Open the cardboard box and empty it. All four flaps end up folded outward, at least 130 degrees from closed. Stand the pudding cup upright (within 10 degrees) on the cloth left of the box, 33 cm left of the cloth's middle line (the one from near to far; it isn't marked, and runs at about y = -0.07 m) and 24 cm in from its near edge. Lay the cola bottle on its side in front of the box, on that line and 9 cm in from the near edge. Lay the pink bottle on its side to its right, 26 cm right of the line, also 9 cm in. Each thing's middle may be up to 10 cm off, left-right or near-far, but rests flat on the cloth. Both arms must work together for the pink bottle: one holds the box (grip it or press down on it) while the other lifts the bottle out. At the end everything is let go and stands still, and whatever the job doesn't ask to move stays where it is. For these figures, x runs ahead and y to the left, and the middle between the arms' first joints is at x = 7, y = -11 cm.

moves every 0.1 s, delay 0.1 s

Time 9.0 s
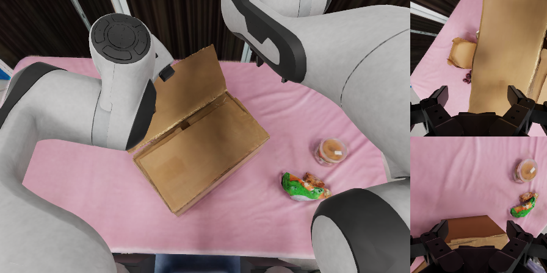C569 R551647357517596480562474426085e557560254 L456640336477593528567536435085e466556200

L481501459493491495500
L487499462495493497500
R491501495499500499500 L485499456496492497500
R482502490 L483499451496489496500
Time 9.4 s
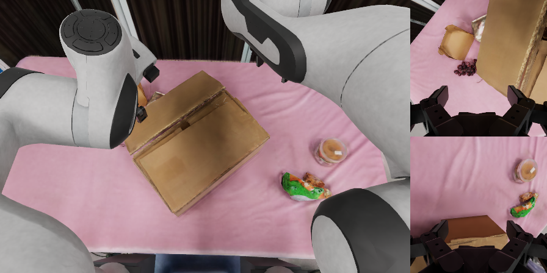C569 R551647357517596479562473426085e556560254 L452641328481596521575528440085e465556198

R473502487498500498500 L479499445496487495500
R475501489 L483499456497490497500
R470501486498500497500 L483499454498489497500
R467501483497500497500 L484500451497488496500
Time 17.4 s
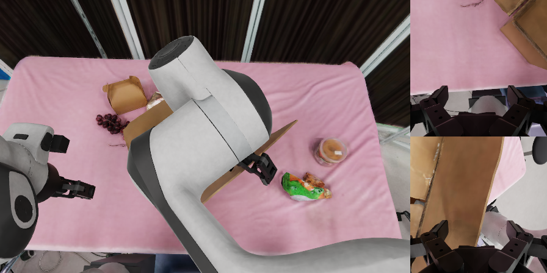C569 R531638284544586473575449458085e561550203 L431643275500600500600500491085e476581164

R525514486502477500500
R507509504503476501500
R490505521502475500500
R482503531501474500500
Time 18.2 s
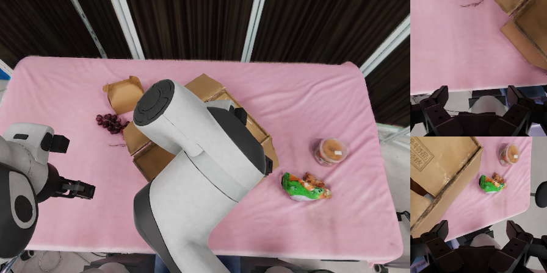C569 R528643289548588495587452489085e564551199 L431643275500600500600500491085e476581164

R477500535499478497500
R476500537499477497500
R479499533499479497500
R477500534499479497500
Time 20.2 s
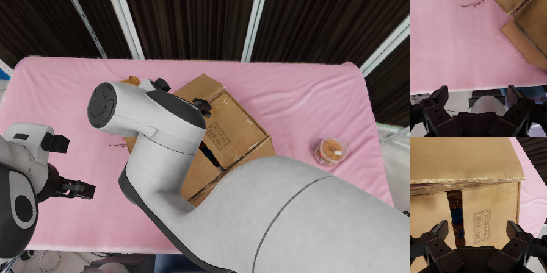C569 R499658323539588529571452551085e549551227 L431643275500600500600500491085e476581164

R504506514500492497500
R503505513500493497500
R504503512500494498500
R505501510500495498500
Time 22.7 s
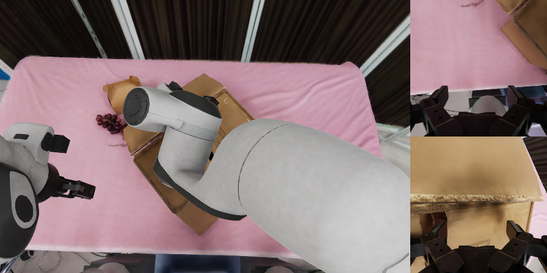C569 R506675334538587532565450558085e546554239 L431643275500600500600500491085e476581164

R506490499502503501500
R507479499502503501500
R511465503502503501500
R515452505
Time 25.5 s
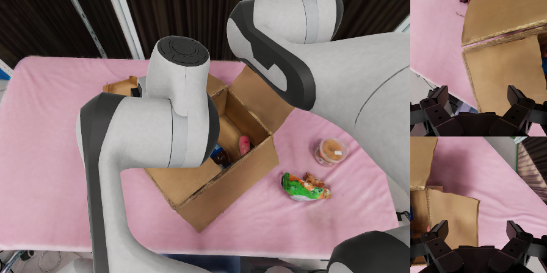C569 R549646367510599509576487564085e557555246 L476649303474596488587528540085e494578191

R518504511492500508500 L534498516498488502500
R517502510493500506500 L533504516497488503500
R512500507494500505500 L530508514497488504500
R509499506495500505500 L530512513496488504500
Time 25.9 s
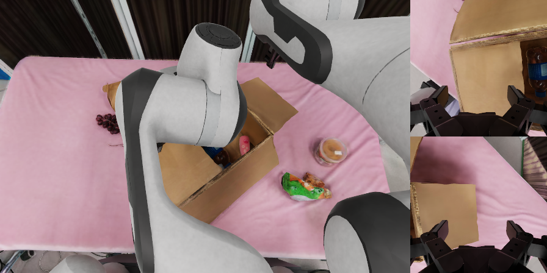C569 R560648372505600504577494564085e559559252 L486652309471594483580534550085e498579201

R507498504496500505500 L527511512497490503500
R503498502496500505500 L521505509498492502500
R497498499496500504500 L516503506498493501500
R493498497496500504500 L513502504498494501500
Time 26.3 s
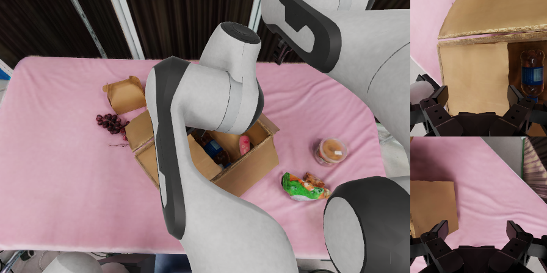C569 R564648375504600503577495564085e560560255 L492657312469592478575538554085e500581208

R490499496497500504500 L512503503498494501500
R490499495497500504500 L511503502499495501500
R490499495497500504500 L510502502499495501500
R490499495497500503500 L509501501500495501500
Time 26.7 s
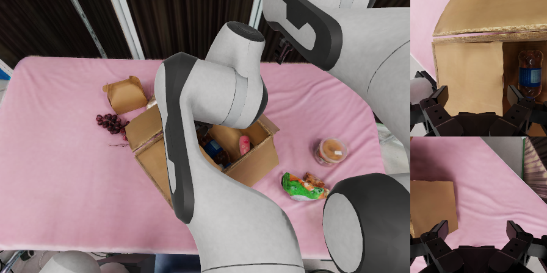C569 R564648375502600502577497564085e560560255 L494660313468591475573541555085e502582212

R492499496498500503500 L509501502500495502500
R494499497 L508501502500496502500
R495499498 L507499501500497501500
R497500499 L505497501500497501500
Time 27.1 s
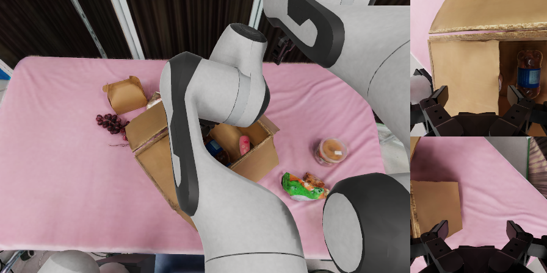C569 R563648374500600500577500564085e560560256 L495663314468591473571542556085e502582214

L504495500501497501500
L504494500501497501500
L504494500
L504494500
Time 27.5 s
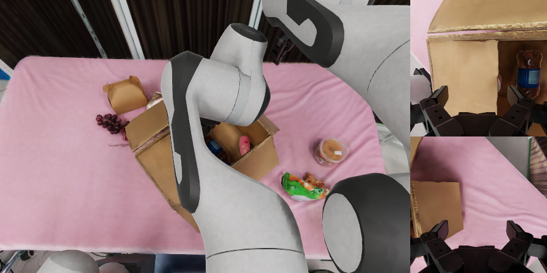C569 R562647374500600500577500564085e560560256 L495663314468591473571542556085e502582215

L503494500
L501496500
L500497500
L498498500
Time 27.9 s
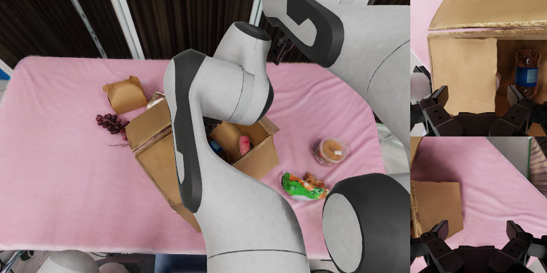C569 R562647374500600500577500564085e560560256 L497662314468591473570542558085e502582215

L498498500
L498498500
hold
hold
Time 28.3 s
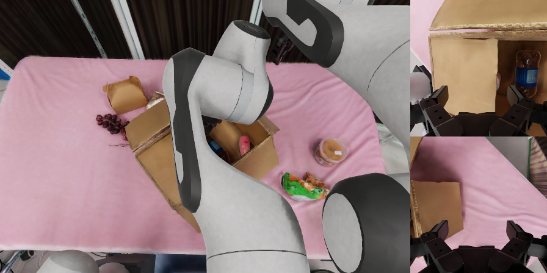C569 R562647374500600500577500564085e560560256 L496661314468591473569542559085e502582215

hold
hold
hold
hold
hold
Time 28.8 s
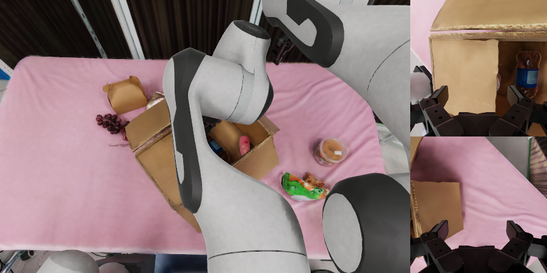C569 R562647374500600500577500564085e560560256 L496661314468591473569542559085e503583215

hold
L497513499
L494526498
L488539495
L484548493
L480547492
L479543491
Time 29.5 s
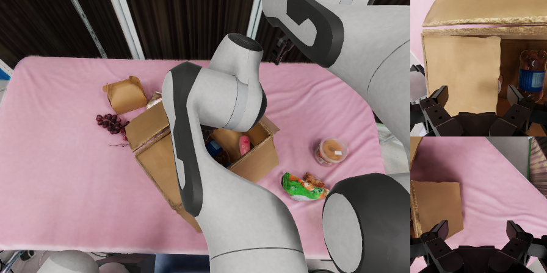C569 R562647374500600500577500564085e560560256 L494671311468590471568543559085e504585213

L482529492502503500500
L486517493502503499500
L491500496502503499500
L495487498502502499500
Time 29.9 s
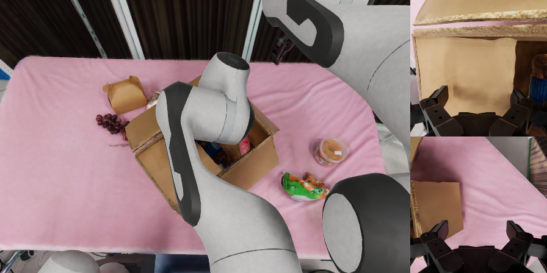C569 R562647374500600500577500564085e560560256 L489677308467590471568544559085e505587211

L495474499502502498500
L493466497
L488458491
L484453487498503501500
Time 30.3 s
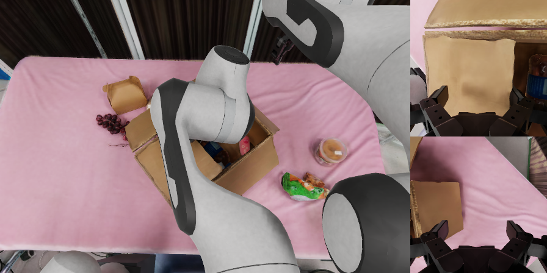C569 R562647374500600500577500564085e560560256 L489668309469592475569540561085e504585207

L475448480497502501500
L468445474497502501500
L459449467497502500500
L453455462497502499500
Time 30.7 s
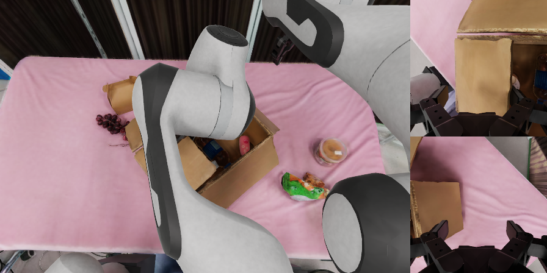C569 R562647374500600500577500564085e560560256 L484652304468591475569541560085e501583202

L452470461498502498500
L453483463500502497500
L454491465501502497500
L453499465503502497500
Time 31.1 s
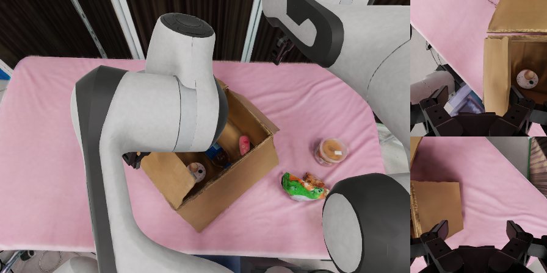C569 R562648374500600500577500564085e560560256 L472639293474593476571536561085e495580190

L452503465504502496500
L451507465506502496500
L461509476505502498500
L462515478506503498500
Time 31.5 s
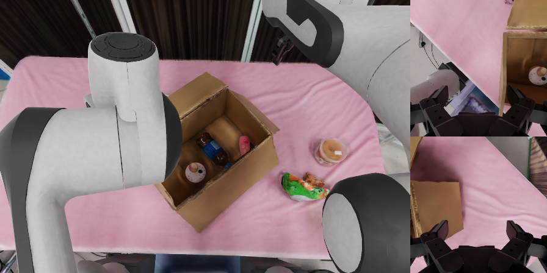C569 R562648374500600500577500564085e560560256 L461638283481596480573527563085e491583179

L461520479507503498500
L457524476507502496500
L465521482506502497500
L465524482506501497500
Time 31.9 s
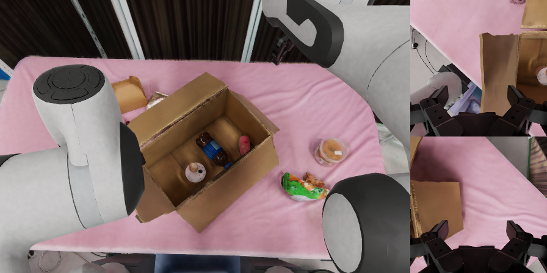C569 R562648374500600500577500564085e560560256 L454640277486598485575521563085e489587172

L465526482507501496500
L484518495506501498500
L503509508504501499500
L521500520503502501500
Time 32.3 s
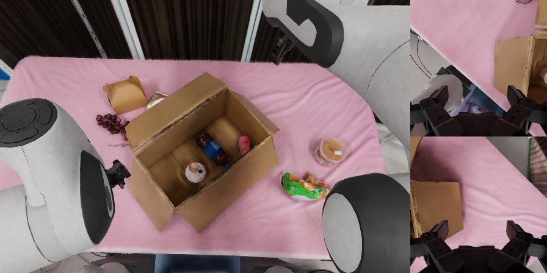C569 R562648374500600500577500564085e560560256 L449644273491599490576513564085e488592166

L529496528
L533494531
L536499533499498502500
L537503535499497500500
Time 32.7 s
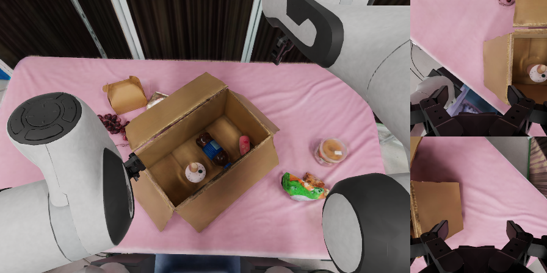C569 R562648374500600500577500564085e560560256 L459641278490599495578511562085e489592166

L536507536499497499500
L535514537499497497500
L535520536500497496500
L534524535501498496500
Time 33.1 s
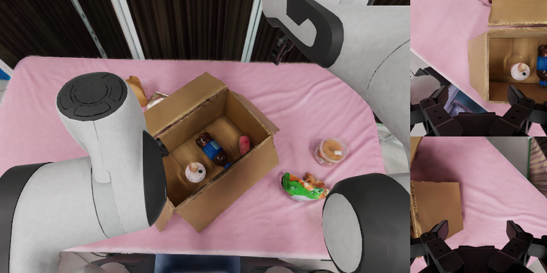C569 R562648374500600500577500564085e560560256 L470641286492600497578508562085e490589170

L533528533501498496500
L533531532501498496500
L533533531501497496500
L528537527500497497500
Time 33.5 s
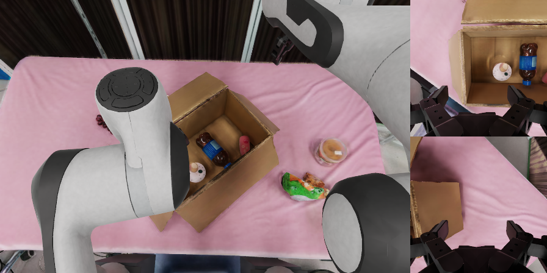C569 R562648374500600500577500564085e560560256 L482648295498600501578501562085e491586175

L523539523499497498500
L518538519499497498500
L515534516499497498500
L510527513499498499500
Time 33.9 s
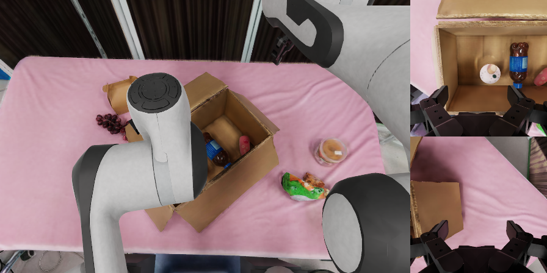C569 R562648374500600500577500564085e560560256 L488657299500600502578499563085e493585178

L508523511
L507521510
L507521509
L506520508498497499500
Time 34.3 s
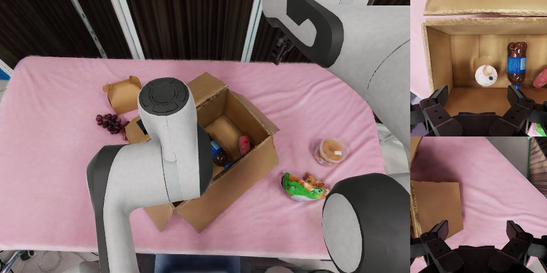C569 R562648374500600500577500564085e560560256 L490661301500600502578499562085e494585180

L505519508498497499500
L505518508498498499500
L505518508
L505517507
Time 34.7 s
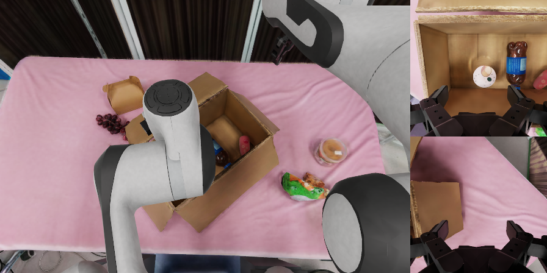C569 R562648374500600500577500564085e560560256 L491664302500600501578499563085e495585182

L504514506
L503512506
L502510505
L502510505
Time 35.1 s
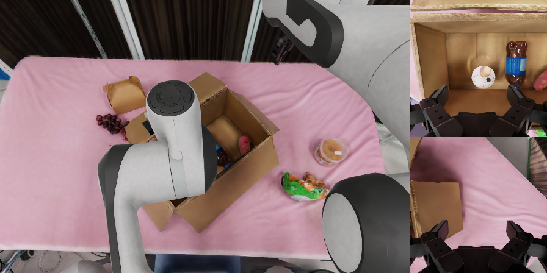C569 R562648374500600500577500564085e560560255 L491665302500600501578499563085e495584183

L502510505
L502510505
L502509504
L502506502
L501502501
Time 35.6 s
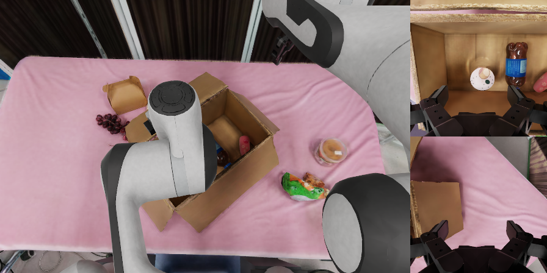C569 R562648374500600500577500564085e560560255 L492668303500600500577500564085e495583185

hold
hold
hold
L498499499
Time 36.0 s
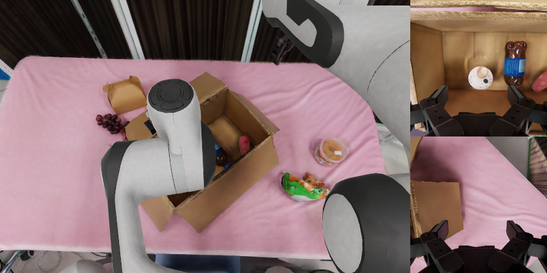C569 R562648374500600500577500564085e560560255 L492668303502600500577499564085e494581186

L498499499
L498499499
L498499499
L498499499
L498499499
L502513497
L506526495
L510540493
L512548493
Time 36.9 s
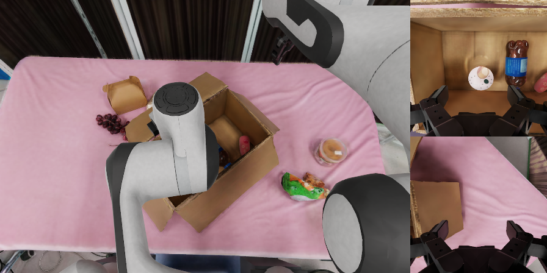C569 R562648374500600500577500564085e560560255 L494673302499600500578501563085e495582186

L511548493
L506546496
L503541499501498498500
L501536501501498498500
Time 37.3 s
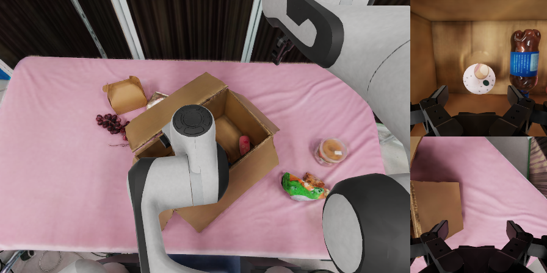C569 R562648374500600500577500564085e560560255 L497687300498600500577502563085e497585187

L500527502500499497500
L500522502500499497500
L500519503500500497500
L501517503501501497500
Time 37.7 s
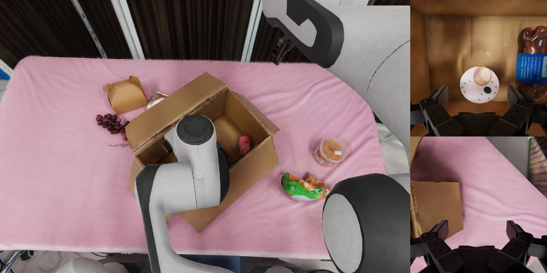C569 R562648374500600500577500564085e560560255 L497693300497600500576502565085e499586189

L501516503501501496500
L502514503501502496500
L501511503500502497500
L500510503500502497500
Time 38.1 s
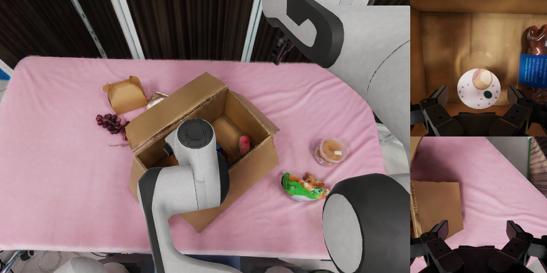C569 R562648374500600500577500564085e560560255 L497697300497600500576502565085e501587190

L501511503500502497500
L502509504501502496500
L502508504501502496500
L502507504501502497500
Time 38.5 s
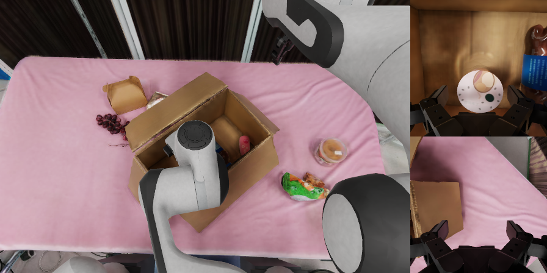C569 R562648374500600500577500564085e560560255 L497699299497600500576502565085e501588191

L501505504500502497500
L501504504500502497500
L501503504500502497460
L502503504501502497460
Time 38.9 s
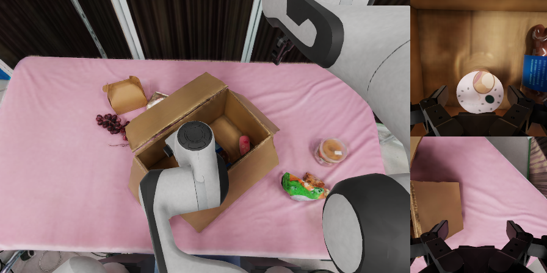C569 R562648374500600500577500564085e560560255 L497700299497600500576502565083e501588191

L502503503501502497460
L501503503500502497460
L500502502500501498460
L500502501500500499460
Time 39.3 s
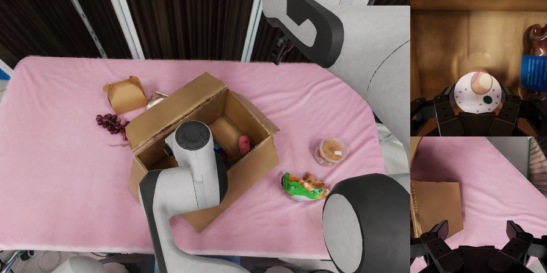C569 R562648374500600500577500564085e560560255 L497700300499600500577500564061e502588192

L500502500500500499460
L500502500500500499460
L500502500
L500502500
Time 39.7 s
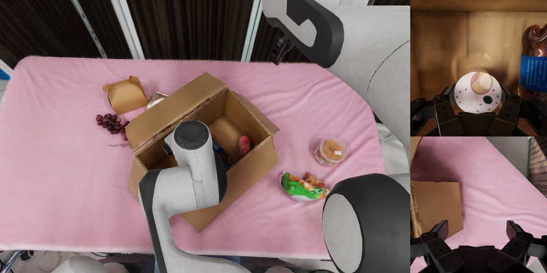C569 R562648374500600500577500564085e560560255 L497700301500600500577500564061e502588192

L500502499
L500502499
L500502499
L500502499
L500502499
L500502499
L500502499
L500502499
L500502499
L500502499
L500502499
L500502499
L500502499
L500502499
L500502499
L500487500
L500472502
L500472502
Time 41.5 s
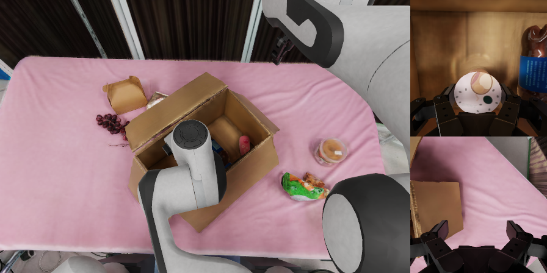C569 R562648374500600500577500564085e560560255 L497700301501600501577499564061e502588192

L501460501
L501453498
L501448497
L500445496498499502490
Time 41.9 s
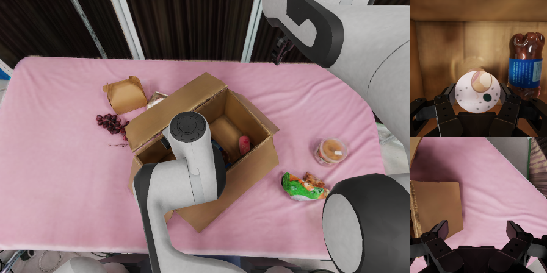C569 R562648374500600500577500564085e560560255 L498689304502600503578497563052e499586190

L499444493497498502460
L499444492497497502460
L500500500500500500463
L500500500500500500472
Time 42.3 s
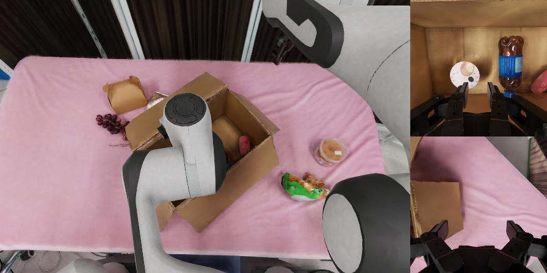C569 R562648374500600500577500564085e560560255 L499676306503600503578495562020e497583188

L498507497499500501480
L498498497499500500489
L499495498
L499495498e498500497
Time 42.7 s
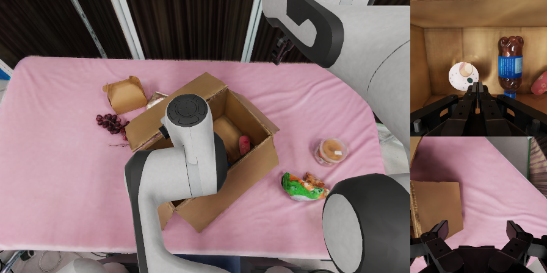C569 R562648374500600500577500564085e560560255 L498679305502600502579497562001e497583189

L499495498e499500497
L497498497500499500540
L495501495499499500540
L493504493499499500540
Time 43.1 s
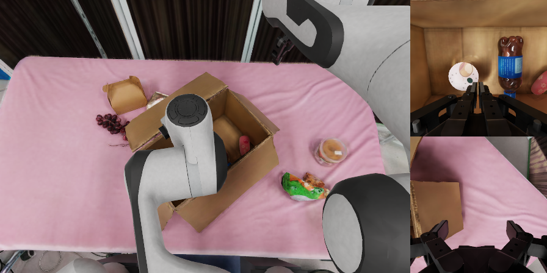C569 R562648374500600500577500564085e560560255 L498679305502600502579497562013e497583189

L491506492499499501540
L491508491499499501540
L492510491499499501540
L492511490499499501540
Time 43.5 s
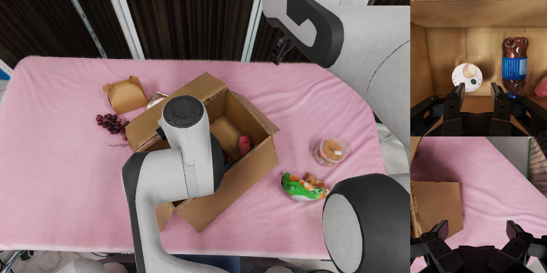C569 R562648374500600500577500564085e560560255 L496681304502600501578497563046e497584188

L492512490499499501539
L491513490500499502530
L490515491500499502522
L491523492500499502513
